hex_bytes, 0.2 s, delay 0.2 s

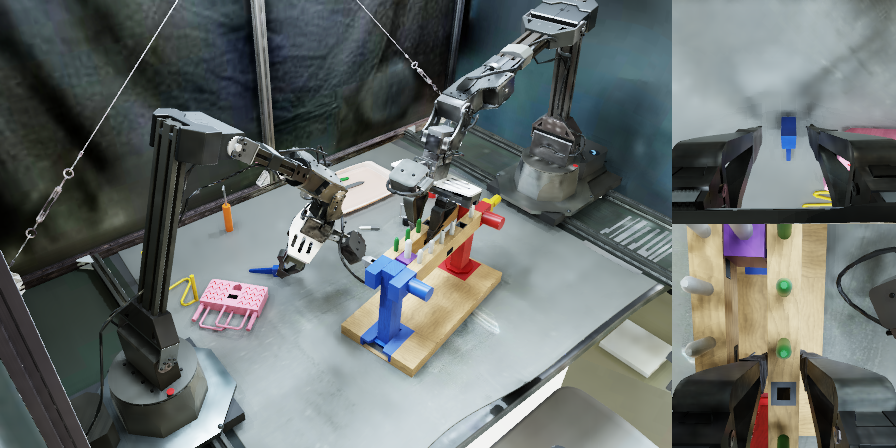R 149 598 767, -17 96 -21, -77 1 64, 20. L -100 731 838, -40 91 9, -19 1 -98, 37. Camera 755, 0 60 80, 100 0 0

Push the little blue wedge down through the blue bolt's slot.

800800800800800800FFF80380D7F9800800800679
